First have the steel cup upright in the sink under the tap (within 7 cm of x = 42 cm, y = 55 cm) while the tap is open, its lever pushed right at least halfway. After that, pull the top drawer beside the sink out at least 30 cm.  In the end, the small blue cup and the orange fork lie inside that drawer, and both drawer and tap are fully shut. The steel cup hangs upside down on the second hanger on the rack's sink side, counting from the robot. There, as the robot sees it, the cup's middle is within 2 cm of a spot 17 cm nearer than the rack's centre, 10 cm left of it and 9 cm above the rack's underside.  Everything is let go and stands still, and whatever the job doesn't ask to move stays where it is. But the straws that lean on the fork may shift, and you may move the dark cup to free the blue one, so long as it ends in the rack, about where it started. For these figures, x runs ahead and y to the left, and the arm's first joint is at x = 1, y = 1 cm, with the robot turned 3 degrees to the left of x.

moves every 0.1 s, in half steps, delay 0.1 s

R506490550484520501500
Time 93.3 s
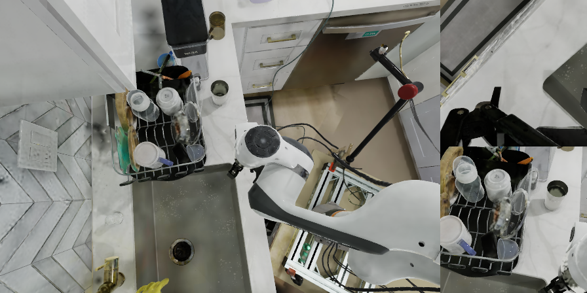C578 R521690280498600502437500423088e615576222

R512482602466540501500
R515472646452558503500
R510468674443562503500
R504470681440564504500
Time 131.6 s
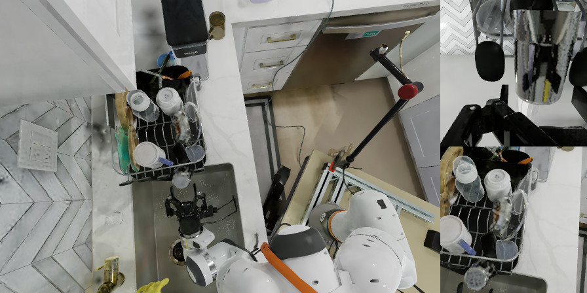C578 R472678254488454588401500487073e548613207

R568492391438510463500
R577488402421512452500
R584486412412510448500
R587488418408510448500
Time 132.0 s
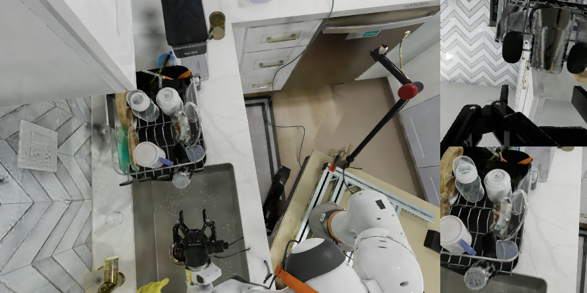C578 R482679235492489599401515494073e559602205

R589492424406510447500
R587500450407508454500
R585504473409508459500
R582508518412508470500
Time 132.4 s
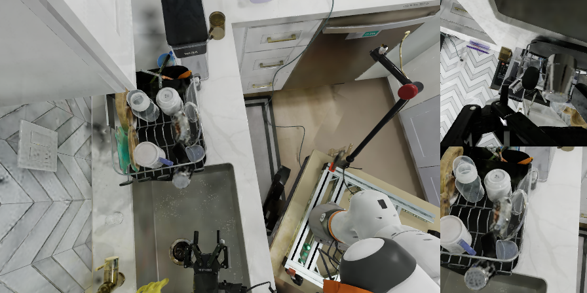C578 R495678222504537593406534490073e577587210

R583510552413508477500
R582510601416510490500
R584510633418510499500
R586510656420512507500
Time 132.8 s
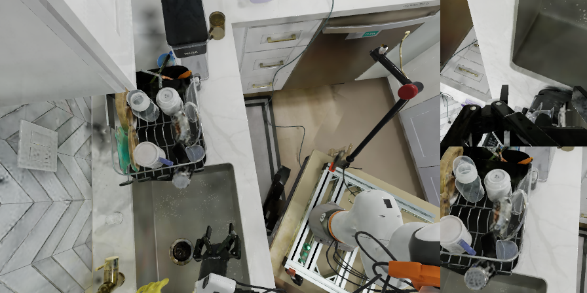C578 R504679230515569571409537484073e594579216

R589510662420512512500
R589510658420514512500
R586512652421514515500
R579512646423514515500
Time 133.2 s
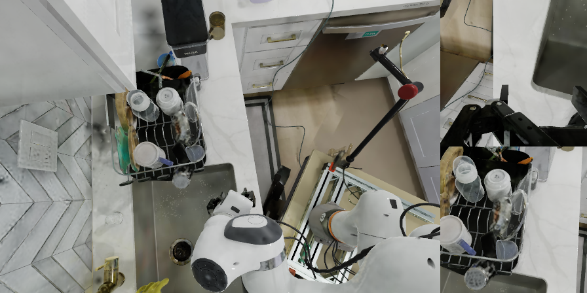C578 R516679256520591536406528482073e614576221

R570514646422514517500
R563520647429514521500
R554524652434514525500
R548532655446514532490
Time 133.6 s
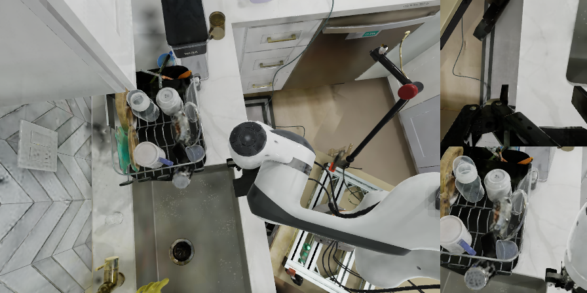C578 R529680279513599495402512484073e619576226

R546542659454512535490
R544556663466512541482
R543564666474514548491
R541576670484516555483
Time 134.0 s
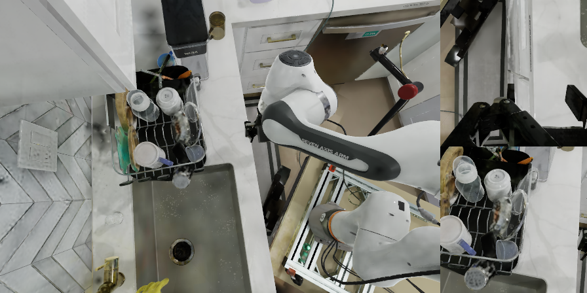C578 R539686304487594468401484494052e611577236

R541582674489518557491
R536598670502520559486
R532610665510520561494
R520628648520522563493
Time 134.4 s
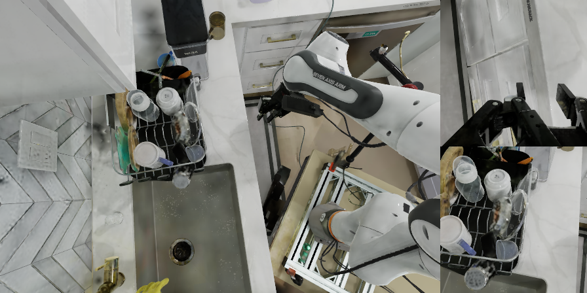C578 R544697326451581468413451507036e600582248

R513642636527524567500
R504656623536526571500
R498666613543528575500
R497672610547532577500
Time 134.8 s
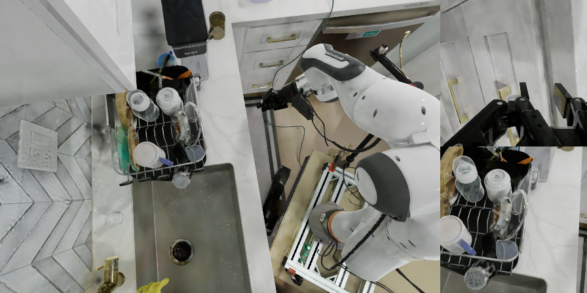C578 R544713342422561486437423510035e591593264

R498674608549534578500
R502630581537524552500
R507586553522512527500
R504540533512502508500
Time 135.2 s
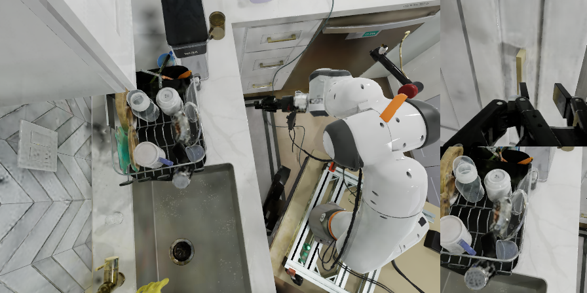C578 R543738354404527511473404500035e589614285

R497504525509498500500
R496494518506498496500
R503500508
R507506499
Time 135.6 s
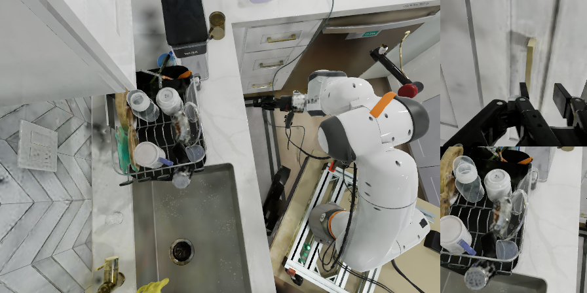C578 R542737358404525511475403496035e589619289

R509510495
R509510495
R507510495
R506508492
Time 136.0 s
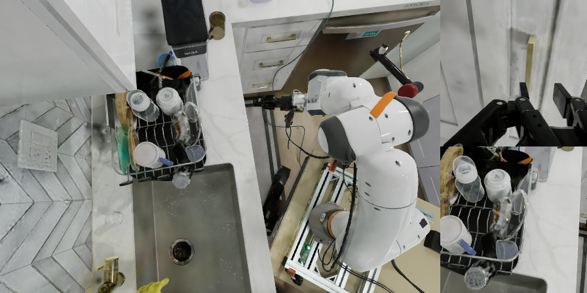C578 R542737358404526512474404496035e589619289

R502506492
R501502494
hold
hold
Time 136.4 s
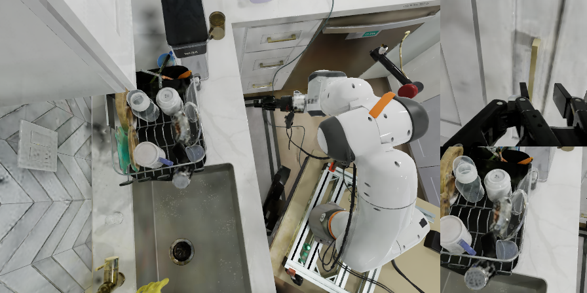C578 R543738357404527511472404496035e589619289

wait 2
R473508505
R445518508
R424528514
R412534521
R424532523
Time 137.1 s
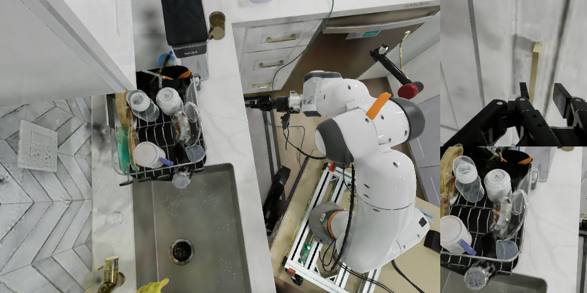C578 R535740357405528511472404495035e586619288

R442530523
R466524523
R484518523498504504500
R493514523498504504465
